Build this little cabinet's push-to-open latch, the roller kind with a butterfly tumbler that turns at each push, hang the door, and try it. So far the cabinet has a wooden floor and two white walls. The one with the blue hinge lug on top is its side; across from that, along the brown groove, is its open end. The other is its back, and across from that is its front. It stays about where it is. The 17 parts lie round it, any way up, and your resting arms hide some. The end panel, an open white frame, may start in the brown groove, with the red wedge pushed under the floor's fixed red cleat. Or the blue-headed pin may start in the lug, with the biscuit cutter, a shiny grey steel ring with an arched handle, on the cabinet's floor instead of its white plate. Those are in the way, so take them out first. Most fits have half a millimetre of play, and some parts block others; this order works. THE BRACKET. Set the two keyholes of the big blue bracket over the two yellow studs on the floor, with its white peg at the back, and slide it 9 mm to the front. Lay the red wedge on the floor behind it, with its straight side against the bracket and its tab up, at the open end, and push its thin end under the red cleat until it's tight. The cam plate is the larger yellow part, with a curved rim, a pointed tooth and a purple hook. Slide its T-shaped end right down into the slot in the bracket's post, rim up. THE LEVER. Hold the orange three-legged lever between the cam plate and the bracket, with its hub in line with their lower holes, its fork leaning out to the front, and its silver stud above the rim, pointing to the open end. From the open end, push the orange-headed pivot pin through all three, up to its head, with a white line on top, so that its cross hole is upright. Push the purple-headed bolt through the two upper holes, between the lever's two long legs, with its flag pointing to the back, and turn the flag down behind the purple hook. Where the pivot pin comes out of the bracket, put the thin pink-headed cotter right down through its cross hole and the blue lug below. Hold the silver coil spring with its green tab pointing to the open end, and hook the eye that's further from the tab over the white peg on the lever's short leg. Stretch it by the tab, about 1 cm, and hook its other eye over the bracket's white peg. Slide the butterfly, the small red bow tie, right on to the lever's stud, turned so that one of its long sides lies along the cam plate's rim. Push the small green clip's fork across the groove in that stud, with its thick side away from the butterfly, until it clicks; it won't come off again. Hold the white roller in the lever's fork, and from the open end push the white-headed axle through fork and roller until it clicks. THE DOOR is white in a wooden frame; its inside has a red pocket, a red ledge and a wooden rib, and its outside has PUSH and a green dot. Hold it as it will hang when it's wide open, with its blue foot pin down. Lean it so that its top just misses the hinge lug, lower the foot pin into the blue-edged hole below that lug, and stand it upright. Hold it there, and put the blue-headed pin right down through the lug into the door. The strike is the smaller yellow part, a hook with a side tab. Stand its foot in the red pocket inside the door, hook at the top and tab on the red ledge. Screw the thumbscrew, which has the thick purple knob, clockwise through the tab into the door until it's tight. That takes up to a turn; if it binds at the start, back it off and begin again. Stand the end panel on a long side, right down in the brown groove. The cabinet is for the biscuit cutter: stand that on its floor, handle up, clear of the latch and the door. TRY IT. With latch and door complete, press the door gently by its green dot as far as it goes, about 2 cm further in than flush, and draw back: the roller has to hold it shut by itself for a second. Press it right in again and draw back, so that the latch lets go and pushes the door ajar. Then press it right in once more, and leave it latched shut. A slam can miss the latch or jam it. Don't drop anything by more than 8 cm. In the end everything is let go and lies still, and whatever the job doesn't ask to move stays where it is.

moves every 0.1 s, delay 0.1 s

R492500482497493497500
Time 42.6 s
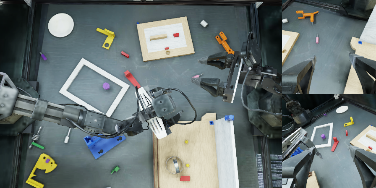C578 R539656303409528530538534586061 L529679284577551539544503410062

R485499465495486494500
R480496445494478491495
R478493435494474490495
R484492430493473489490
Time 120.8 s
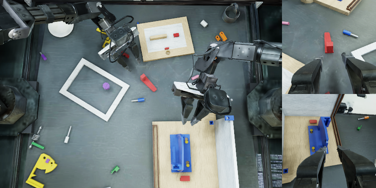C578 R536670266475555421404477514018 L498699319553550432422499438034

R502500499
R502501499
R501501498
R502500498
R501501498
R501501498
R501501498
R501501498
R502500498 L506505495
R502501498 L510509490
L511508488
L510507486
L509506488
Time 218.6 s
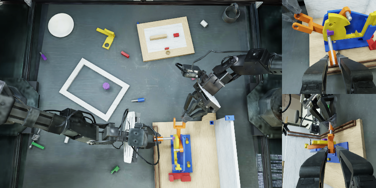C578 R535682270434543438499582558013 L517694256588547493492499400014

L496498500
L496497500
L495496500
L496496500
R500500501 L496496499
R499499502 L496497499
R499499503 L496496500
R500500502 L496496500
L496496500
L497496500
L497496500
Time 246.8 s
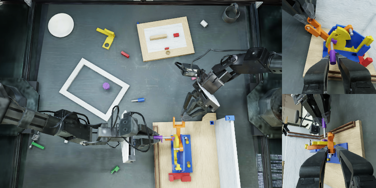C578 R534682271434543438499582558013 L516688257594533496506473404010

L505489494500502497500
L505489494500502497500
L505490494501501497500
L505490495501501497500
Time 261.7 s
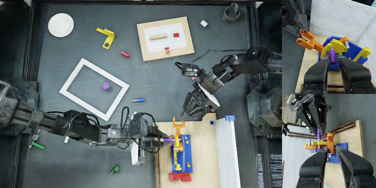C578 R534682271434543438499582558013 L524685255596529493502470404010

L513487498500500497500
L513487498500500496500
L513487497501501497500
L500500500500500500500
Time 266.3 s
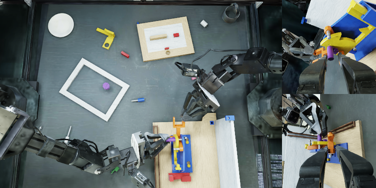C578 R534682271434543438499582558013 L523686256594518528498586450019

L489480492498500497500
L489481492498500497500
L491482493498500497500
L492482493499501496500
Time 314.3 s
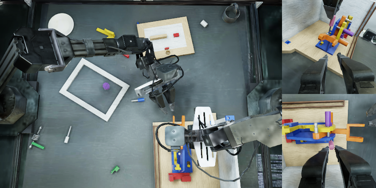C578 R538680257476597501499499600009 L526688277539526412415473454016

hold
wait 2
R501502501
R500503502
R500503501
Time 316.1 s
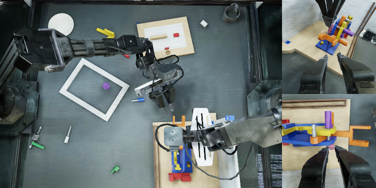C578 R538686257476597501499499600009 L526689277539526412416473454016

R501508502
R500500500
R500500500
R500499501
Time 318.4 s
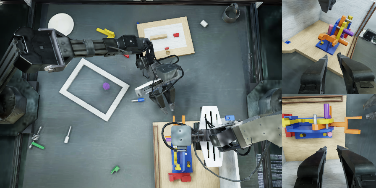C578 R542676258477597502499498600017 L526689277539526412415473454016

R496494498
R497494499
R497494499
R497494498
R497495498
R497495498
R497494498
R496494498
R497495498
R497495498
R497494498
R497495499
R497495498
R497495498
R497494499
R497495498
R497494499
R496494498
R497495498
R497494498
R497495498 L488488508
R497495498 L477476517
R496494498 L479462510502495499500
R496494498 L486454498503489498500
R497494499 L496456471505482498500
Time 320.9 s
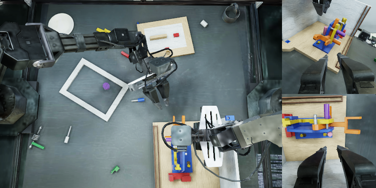C578 R542676258477597502499498600017 L521681280542528414417473451016

R497495498 L502459450505478498500
R497495498 L490467441507473501500
R497495498 L476474443507468504500
R497495498 L456488463508468507505
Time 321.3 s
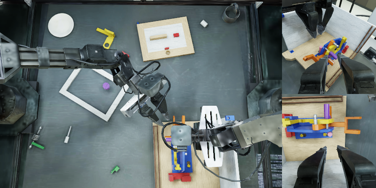C578 R542676258477597502499498600017 L518667262568534436438480424016

R497494498 L442503479509470510505
R497495498 L435517497511475512505
R497495499 L433525506513480512500
R498496498 L434530515515485511500
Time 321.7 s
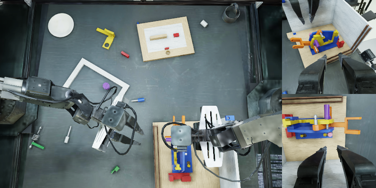C578 R542676257477597502499498600017 L500667256579547461463485408021

R498496498 L435531519517487509500
R497495498 L442536529521486512500
R498496499 L449541536525484516500
R498496499 L457549532525482526500
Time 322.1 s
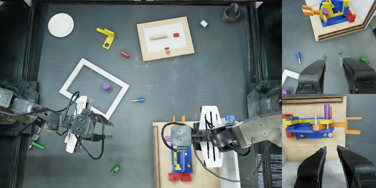C578 R542676257476597502499498600017 L479675263578561487481503402021

R498496499 L462553526524482534500
R498496499 L459551511521487541505
R498496499 L454546499518491544505
R498497499 L447538486513496545500
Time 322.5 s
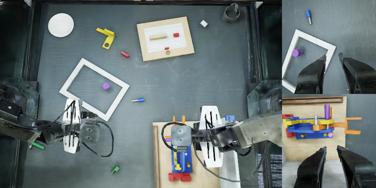C578 R542676257476597501499498600017 L465691271547586519491526404024

R498497499 L441532478509498546500
L439522471505502545500
L437515468503504545500
L439506464499505544500
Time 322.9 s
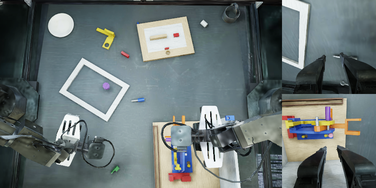C578 R541675257475597501499499600017 L445700262496596528475526407026

L440500463497506543500
L450495466496505537500
L458492471495505532500
L476495484497503519500
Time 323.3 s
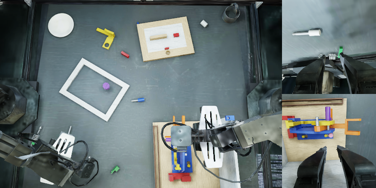C578 R541675257475597501499499600017 L426699249453585525459504409026

L489498494500501509500
L497501501502500503500
L498502502
L498502503
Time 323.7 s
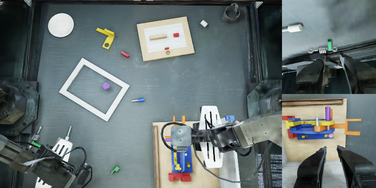C578 R541675257475597501499499600017 L422698246445580523458497409026

L498502503
L498502503
L498502503
L498502503
L499501502
L499501502
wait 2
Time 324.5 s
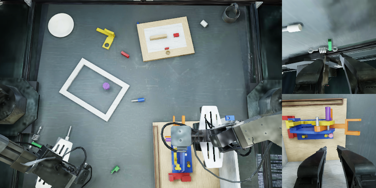C578 R541675257475597501499499600017 L422698246444579524458498409026

L495508504
L491514507502501500500
L490513507
L490512507
L490511507
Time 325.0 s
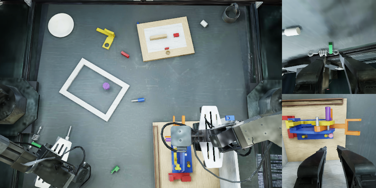C578 R541675257475597501499499600017 L420702247444579525457498410026

L491511507
L492508505
L492507505
L492507505
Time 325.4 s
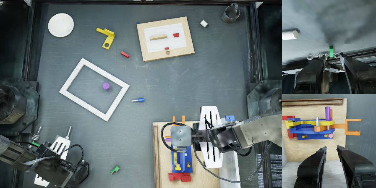C578 R541675257475597501499499600017 L418705248445579525457499410026

L492508505
L492508505
L493506504
L494503504
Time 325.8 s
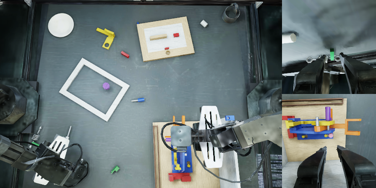C578 R541675257475597501499499600017 L417707249445579526457499410026

L495502503
L496501503
L496501503
L496501503
L497501503
L497501503
L497501503
L496501502
L496501503
L498501502
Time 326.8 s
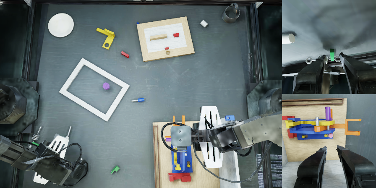C578 R541675257475597501499499600017 L416707249445579526457499410026

L497500502
L497500502
L497500502
L497500502
L498501502
L498500501
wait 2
L498502501
L497504502
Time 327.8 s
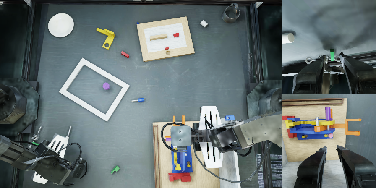C578 R541675257475597501499499600017 L416707250444579526457499410026

L495506502
L495506502
L497504501501500500495
L498502501501500500495
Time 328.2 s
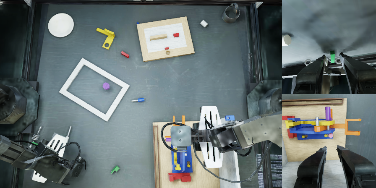C578 R541675257475597501499499600017 L414709250444579526457499410025

L499501501500500500490
L499501501500500500490
L500501501500500500491
L500500501500500500493
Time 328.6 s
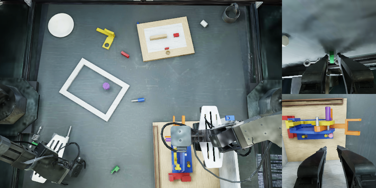C578 R541675257475597501499499600017 L414709250444579526457499410014

L500501501501500500494
L501501501501500500495
L501500501500500500495
L501501502500500500495
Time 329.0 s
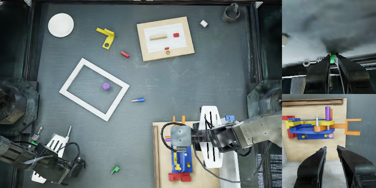C578 R541675257475597501499499600017 L414709250444579526457499410007

L500501501501500500495
L500501501501500500505
L501501502
L501501502
L500501502
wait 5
R492494497493505507500 L502482501
R484486495486511515500 L503463501500500499500
R477475496480517522505 L523452498495499489500
R474469497476519526505 L543451495492498480500
R474463501475520527506 L556453496490497475500
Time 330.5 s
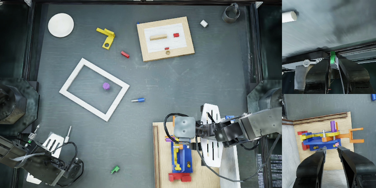C578 R533667254452587487513522597021 L419697250451584525456501410007

R475459504474521528500 L560453497489497473500
R471460508475519530505 L561453498489498472500
R467464511476517531500 L562452498489498472500
R462473514478515532506 L563451498489498472500
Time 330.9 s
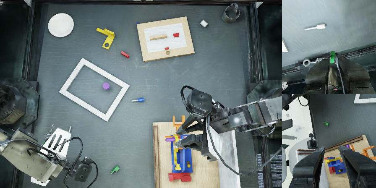C578 R522652256421557479520557580026 L438682250478597514458503409007

R459482515480514532500 L564450498488498471500
R465489514477512531500 L563450498489498471500
R474492509475508530500 L563448499489498471500
R488493501471502525500 L563447499489498471500
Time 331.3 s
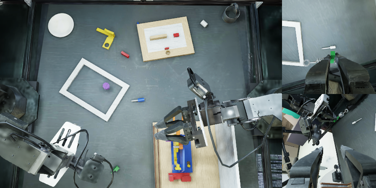C578 R510645260404522483507580559030 L455670250505600503461505408007

R497492497467497521500 L563446499488498471500
R505495496471494516500 L563446500489498470500
R509496495475492513500 L563444500489499470500
R508501497486495507500 L562443500489499470500
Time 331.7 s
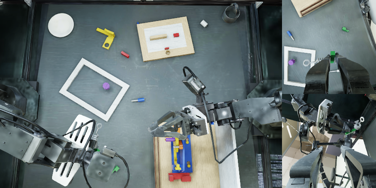C578 R508641259403489479484596523030 L475656249535593491464505407007

R505503499495498503500 L562441501489498470500
R503506500 L554447501490498474500
R503507500 L547454501491499477500
R502506500 L530469501495499485500
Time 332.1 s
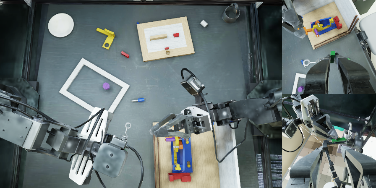C578 R509640259404482477478597514030 L494641249561577482466505406007

R502507501 L516479502497499491500
R502507501 L508485500498500495500
R502506500 L506487501499499497500
R502506501 L506488501499499497500
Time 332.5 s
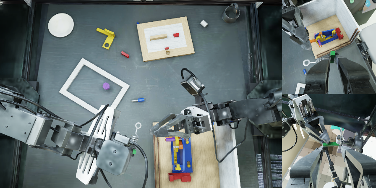C578 R509640259404482477478597514030 L498637249567572480467505406007

R502506500 L505489502499499497500
R502506501 L505488501499500496500
R502506500 L505489501499500496500
R502506500 L505488501498499497500
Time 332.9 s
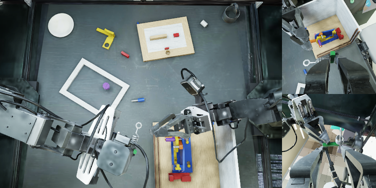C578 R509640259404482477478597514030 L498637249567572480467505406007

R502506501 L504489501499499497500
R502506500 L504489502499499497500
R502506500 L505488501499500497500
R502506500 L504489501499500497500
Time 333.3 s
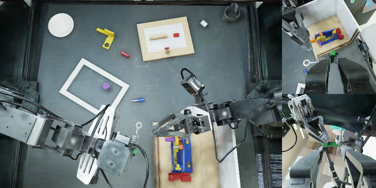C578 R509640259404482477478597514030 L498637249567572481467505406007

R502506500 L504489500498500497500
R502506500 L505489501498499497500
R502505500 L505489502499499497500
R502505500 L505488502499499496500
R502504500 L505489502499499497500
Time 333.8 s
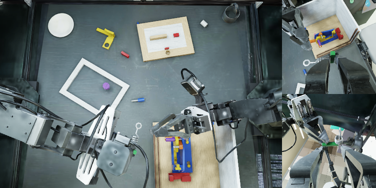C578 R509640259404482477478597514030 L498637249567572480467505406007

R501504501 L504489501499499497500
R501504501 L504488502499499497500
R501504501 L505489501498499497500
R501504501 L505489501498500497500
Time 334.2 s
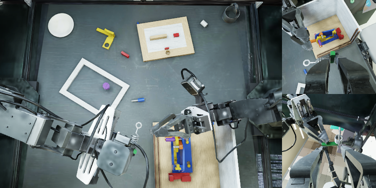C578 R509640259404482477479597514030 L498637249567572481467505406007

R501503500 L505489501498500497500
R501504500 L505489501499499497500
R501504500 L505489501499499496500
R501504501 L505489502499499496500
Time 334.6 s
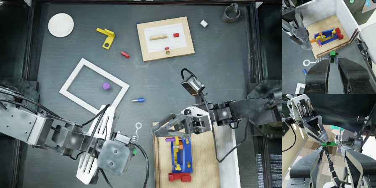C578 R509640259404482477479597514030 L498637249567572480467505406007

R502503500 L504489501499499497500
R501503500 L504489500499500497500
R501502500 L504490500499500497500
R501503500 L504489501499499497500
R494506499503500500500 L504489501499499497500
R488510500504501501500 L504489500499500497500
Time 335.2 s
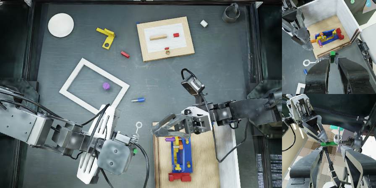C578 R509642259404483477480597514030 L498637249567572481467505406007

R487507499504501502500 L504489499498500497500
R487501500503501503500 L504489500498500497500
R487498499 L504489500499500497500
R488498500 L504489501499500497500
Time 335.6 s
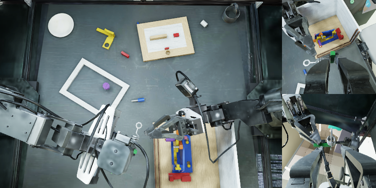C578 R505644258404483476479596517030 L498637249567572480467505406007

R491497500 L504489501499500497500
R492496500 L504489501499500497500
R492495500 L504489501499499497500
R490495499 L504489501499499497500
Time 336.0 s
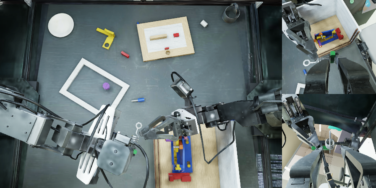C578 R502644257404483476478596517030 L498637249567572480467505406007

R490495499 L504489501499500497500
R494496499 L504489501499499497500
R496497499 L504489501499499497500
R498497500 L504489500499500497500
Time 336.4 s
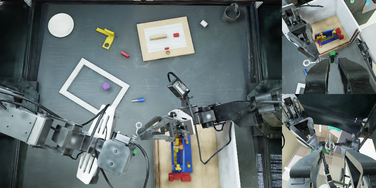C578 R500644257404483477478596517030 L498637249567572481467505406007

R498496501 L504488500499500497500
R498496501 L504489500498500497500
R499496500 L505489500499500497500
R499496500 L505489500499500496500
